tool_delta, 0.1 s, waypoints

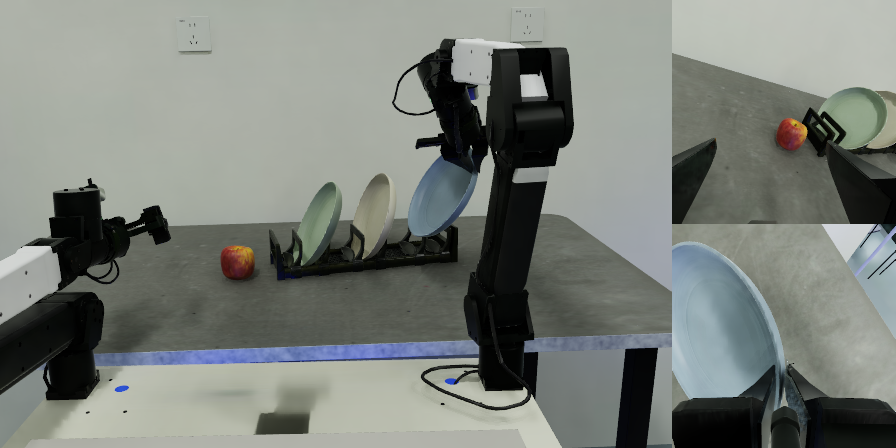R 242 221 1146, 36 77 53, 90 -15 -40, 6. L -340 301 1068, 20 12 97, 93 -33 -15, 88. Camera 467, -1 27 96, 100 3 0

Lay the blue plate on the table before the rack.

R455489482510491507494 L500500500
